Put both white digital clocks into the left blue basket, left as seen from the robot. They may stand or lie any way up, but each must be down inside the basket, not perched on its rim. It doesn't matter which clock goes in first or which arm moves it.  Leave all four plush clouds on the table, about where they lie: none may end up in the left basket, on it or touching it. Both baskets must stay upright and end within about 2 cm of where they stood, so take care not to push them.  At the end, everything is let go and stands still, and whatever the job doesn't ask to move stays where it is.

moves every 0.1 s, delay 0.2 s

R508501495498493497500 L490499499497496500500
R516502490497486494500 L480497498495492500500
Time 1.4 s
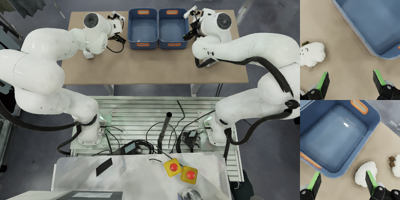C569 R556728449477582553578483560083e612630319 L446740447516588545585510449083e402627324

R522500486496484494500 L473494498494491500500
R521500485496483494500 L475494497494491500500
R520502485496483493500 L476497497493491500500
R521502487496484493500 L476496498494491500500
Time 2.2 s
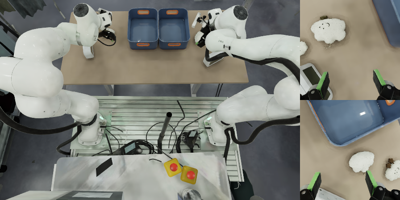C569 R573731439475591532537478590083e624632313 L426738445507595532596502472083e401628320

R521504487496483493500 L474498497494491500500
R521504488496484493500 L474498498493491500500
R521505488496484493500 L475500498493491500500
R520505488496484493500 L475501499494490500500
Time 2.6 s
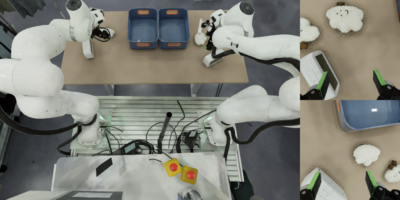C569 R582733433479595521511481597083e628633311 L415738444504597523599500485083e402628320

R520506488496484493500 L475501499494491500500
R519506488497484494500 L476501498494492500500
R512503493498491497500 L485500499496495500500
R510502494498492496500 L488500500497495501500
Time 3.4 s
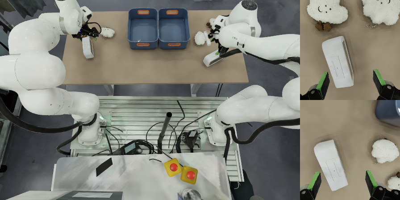C569 R594738425490599507472490595083e630634311 L399739442501600510600499507083e402627325

R506502497498491496500 L492500500496495500500
R505502498498494497500 L493500500497496500500
R505502498498492496500 L494500499497495500500
R506502498497489495500 L494500500496494500500
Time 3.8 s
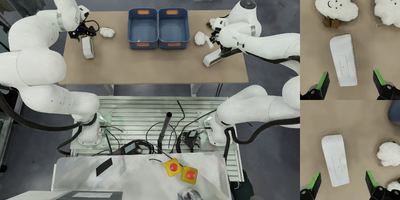C569 R597739424495600503460495591083e630634312 L397739441500600505599499514083e402627329

R506502498497489495500 L494501500496494500500
R504500500499494498500 L496500501498497500500
hold
hold
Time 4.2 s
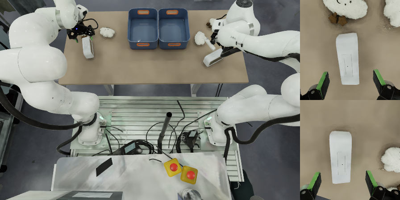C569 R599740423500600500447500585083e629633314 L395740441500600500598500522083e402627331

hold
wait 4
R499510497 L500510499
R499519494500501500500 L499519498
R499524495 L499525499
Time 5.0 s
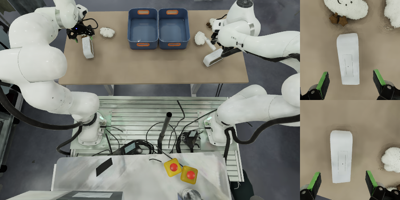C569 R599740423500600500447500585083e629633314 L394740441500600500598500521083e402628332

R501522499 L499522501500499500500
R501518501 L499516501
R501516501 L499514501
R500512501 L499512500
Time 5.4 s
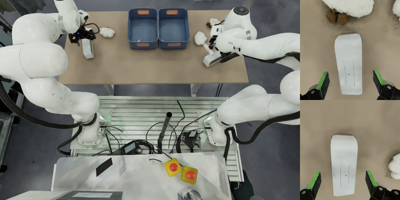C569 R599750421500600500448500585083e628633316 L394749440500600499597500522083e402628335

R501510501 L499511500
R501506501500500499460 L499506501501500500460
R501503501500500499460 L500503501501500500460
R500501501500500500460 L501501501500500500460
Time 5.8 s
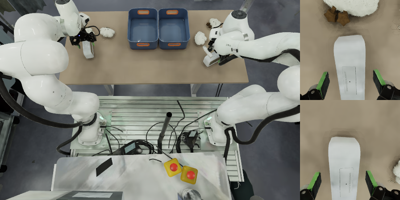C569 R599754421500600500448500585081e627632318 L394753440500600500597500522080e402628337

R500502501500500500460 L501502500500500500460
R500502501499500500460 L501502500500500500460
R500502501499500500460 L501502501500500500460
R500500501500500500460 L500501501500500500460
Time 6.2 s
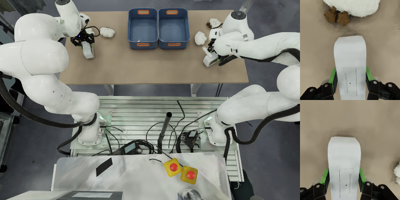C569 R599754421500600500448500585047e627632319 L394753440500600500597500522047e402628337

R500500500500500500460 L500500501500500500460
R500484500500500500460 L500484501500500500460
R500468500 L500468501
R500449499 L500450500
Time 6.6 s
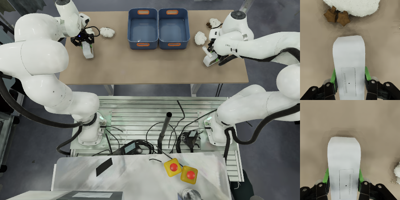C569 R599753422500600501448500585047e628632317 L394752440500600500597500522047e402628335

R501444498 L500446499
R500467499 L500469500
R500491499 L500492500
R499506500 L500507501
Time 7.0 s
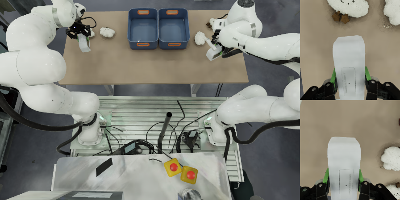C569 R599733421500600501448499585047e631634310 L394732440500600500597499522047e402627328

R499501502 L500502502
R500497501 L500497502
hold
hold
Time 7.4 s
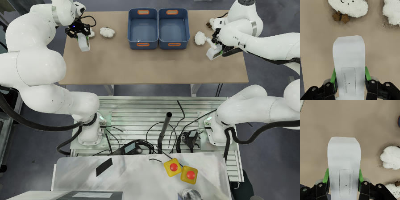C569 R599735422500600501448500585047e631634310 L394734440500600500597500522047e402627328

hold
R497498501499501500490 L511497506500494500490
R493497502 L521495512500489500490
R490497504500502500490 L529494516500488500490
R488498505 L528495515500487500490
R487498505500502500490 L527495514500487500490
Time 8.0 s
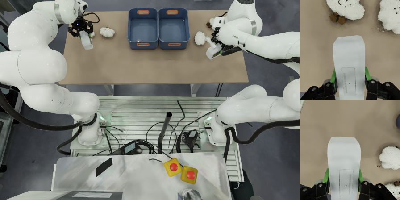C569 R597734422500600500449500586047e630634311 L401732444500600500594500535047e403627330

R486497506 L528494514500488500490
R485497507500502500490 L528494515499487500490
R486496507500503500490 L527495515499487500490
R485497506 L527494515500488500490
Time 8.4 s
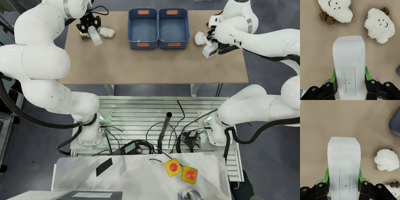C569 R591732424500600500451500587047e628633314 L412730450500600500585500552047e405628335

R483496507500502500490 L528494515500488500490
R482496507499503500490 L528494514500487500490
R482496508 L527495515500487500490
R482496507499502500490 L528495515500488500490
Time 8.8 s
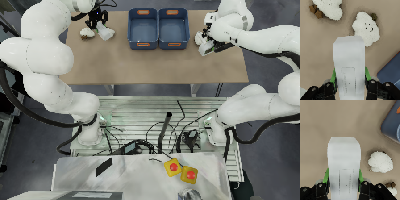C569 R585731426500600500455500589047e626632317 L424727456500600500574500568047e407629341

R481496507500503500490 L528495514499488500490
R481495507500503500490 L528495515499487500490
R481496507500503500490 L527496515500487500490
R481496508500503500490 L527497515500488500490
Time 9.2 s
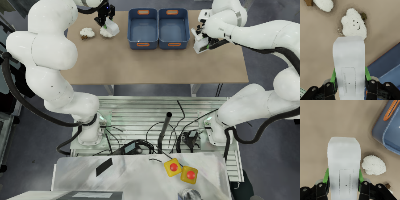C569 R577729429500600500458500591047e622631322 L435726462500600500560500580047e409630348

R481496508499503500490 L527498515500488500490
R480495508499503500490 L527499516500487501490
R480495508 L527499516500487501490
R479496508500503500490 L528499515500488501490
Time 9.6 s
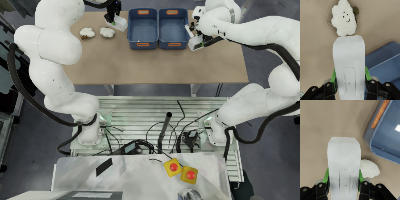C569 R569727432500600500462500592047e618630326 L447725468500600500543500590047e412633356

R480497508500504500490 L527499515500488500490
R480498508500503499490 L527500515500487500490
R479498508499503500490 L527500515500487500490
R479498508499503500490 L528500515500488501490
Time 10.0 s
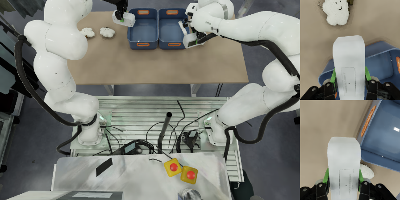C569 R561726435500600501466500594047e614629331 L459725474500600500525500597047e415637364

R481497508 L528500516500488501490
R481498507500502500490 L528500516500488501490
R481499507500503500490 L527500516500487500490
R482500508500503500490 L526502515500491500490
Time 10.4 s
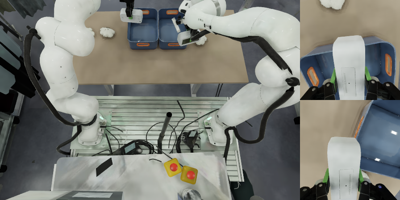C569 R553725438500600500469500595047e609629335 L470725480500600500507500600047e420642371

R481501508 L526505515500496500490
R482500507499502500490 L522514513
R483500507499503500490 L519520512
R484500506500503500490 L511527507
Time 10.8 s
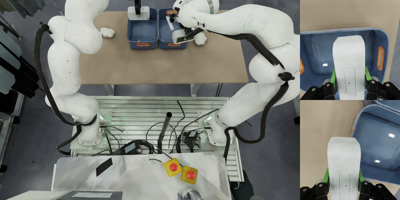C569 R545725441500600500472500596047e605630339 L481728486500600500498500600047e425649379

R484500506500503500490 L505529505
R486500505 L501528502
R488500505 L500524502
R491501503500501499490 L501518501
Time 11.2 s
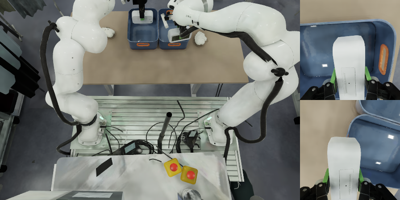C569 R539725443500600500475500597047e601631343 L484739488500600499498501600047e427654383

R492500503 L500514501
R493500503500501500490 L500512501
R494500504 L500510501
R495501502 L500509501
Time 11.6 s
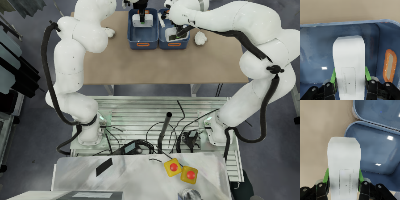C569 R536725444500600500477500597047e599631345 L484746487500600499498501600047e428655384

R496501501 L500505501
R496501501499501500490 L500505501
R495500502500502500490 L501507501
R493500503 L501509501
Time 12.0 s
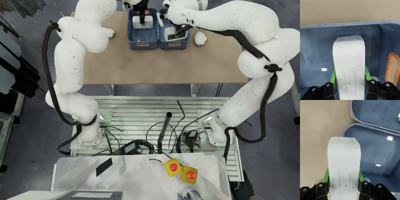C569 R535725445500600500477500597047e598632346 L484748487500600499498501600047e428655384

R494501502 L500507501
R497501502 L500503501
hold
hold
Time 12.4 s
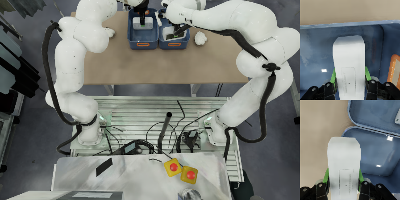C569 R533725445500600500478500598047e597632346 L484751487500600499498501600047e428656384

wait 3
L500500501500500501522
L500499501500500500522
L500496500500500500522
L500494499499500500516
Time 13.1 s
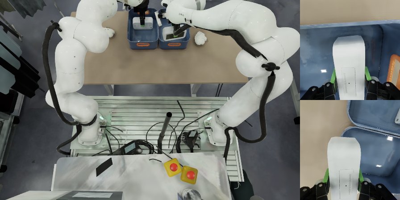C569 R533725445500600500478500598047e597632347 L484751488500600500498500600053e428656384

L497481499499500500507
L495469499
L495473498
L489479498
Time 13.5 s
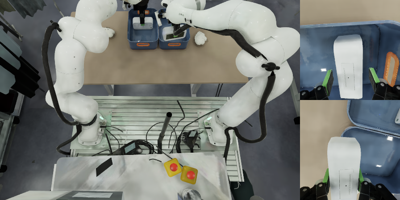C569 R533725445500600500478500598047e597632347 L483743488500600501498499600069e428654383

L483482500
L481480499
R488500504500502500490 L478482497499500500514
R476500509500504500490 L477490497499500500514
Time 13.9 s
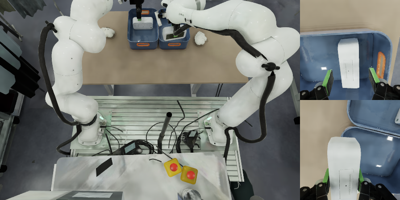C569 R533725446500600500478500598047e595633348 L477733488500600500498500600069e425651381

R467500511499504500490 L471494499500500499512
R469500510499504500490 L469494498
R472498510499504500490 L470499497
R471498509499504500490 L471502498
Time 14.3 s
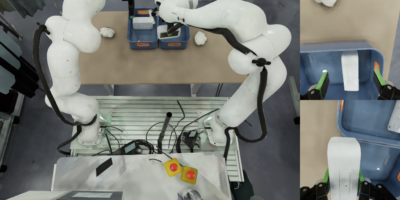C569 R521725450500600501484499599047e589635353 L465729488499600500497500600083e421646377

R470500510499504500490 L470502499
R470499511499504500490 L469501499
R470499510499504500490 L470500498
R470498510499504500490 L470501498
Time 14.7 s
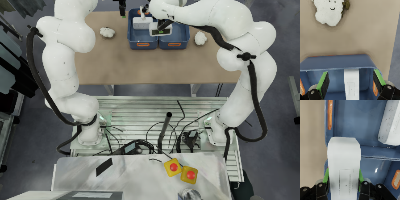C569 R509726454500600501490500600047e581640359 L452730487499600500497500600083e416643374

R470499510499504500490 L470501499
R470499510499504500490 L470501499
R470501511 L471501499
R471504510499501500490 L471501498
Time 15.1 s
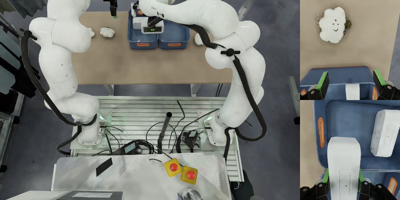C569 R497726459500600500496500600047e573648366 L438730487499600500497500600083e413641371

R475513508 L475500499
R479519507 L480500499
R488526504 L486501499
R493528502 L488501499
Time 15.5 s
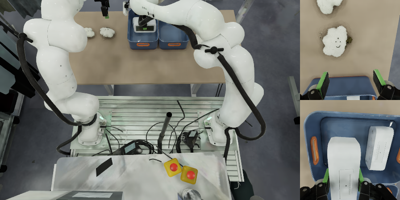C569 R487731462501600500497500600047e565656371 L427730487500600500497500600083e410639370

R498527499 L494501499
R499523498
R499517499 L502501499
R499513499
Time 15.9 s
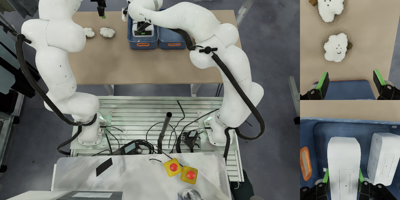C569 R485742463501600500497500600047e563660373 L424730486500600500497500600083e409639369

R499511499
R500510499
R500508499
R499504499
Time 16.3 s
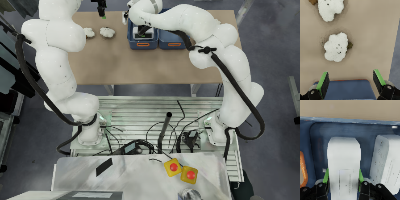C569 R485748463501600500497500600047e563660374 L424730486500600500497500600083e409639369

R499504499
R499506499
R499508499
R499506499
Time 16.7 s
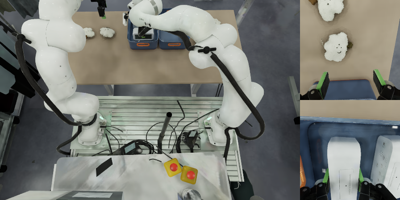C569 R485750463501600500497500600047e562661374 L424730486500600500497500600083e409639369

R499502499
hold
hold
hold
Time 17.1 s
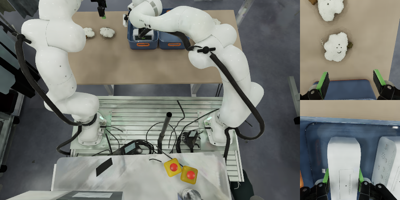C569 R485751463501600500497500600047e562661374 L424730486500600500497500600083e409639369

R500499499500500501522
R500499499500500500522
R501496499500500500522
R500493499500500500516
R501484499500500500508
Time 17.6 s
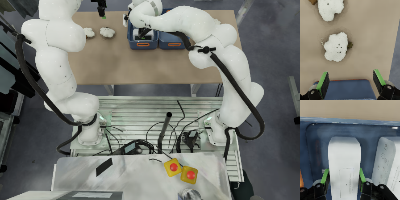C569 R485751463500600500497500600061e563661374 L424730486500600500497500600083e409639369

R501477498
R501468498
R501464499
R501466500499500499514
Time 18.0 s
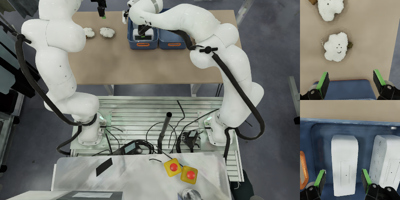C569 R485742463499600500497500600069e564659373 L424730486500600500497500600083e409639369

R501470500499500499514
R501486500500500499512
R500497500
R501504499
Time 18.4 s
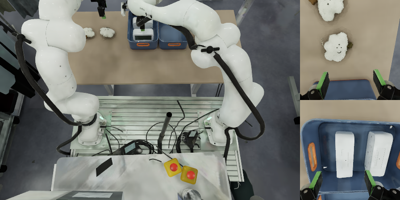C569 R485729463500600500497500600083e564658373 L424730486500600500497500600083e409639369

hold
hold
hold
hold
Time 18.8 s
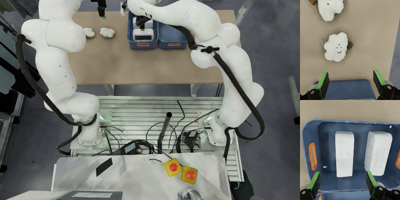C569 R485730463500600500497500600083e564658373 L424730486500600500497500600083e409639369

hold
hold
hold
hold
hold
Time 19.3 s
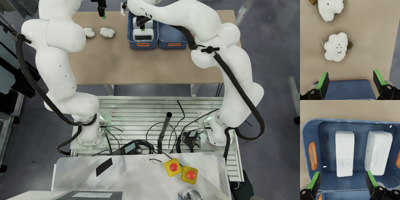C569 R485730463500600500497500600083e564658373 L424730486500600500497500600083e409639369

hold
hold
hold
hold
